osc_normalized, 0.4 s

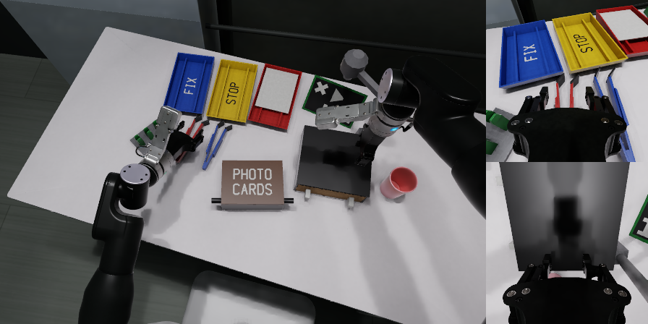R 528 -208 122, 0 0 -100, 100 5 0, 39. L 511 227 57, 85 -14 -51, -19 -98 -5, 50. Camera 151 -11 855, 36 9 -93, 24 -97 0

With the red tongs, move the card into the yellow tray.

[0.000, 0.000, 0.000, 0.000, 0.000, 0.000, -0.19, -0.011, 0.030, -0.012, -0.040, -0.012, 0.041, -0.50]
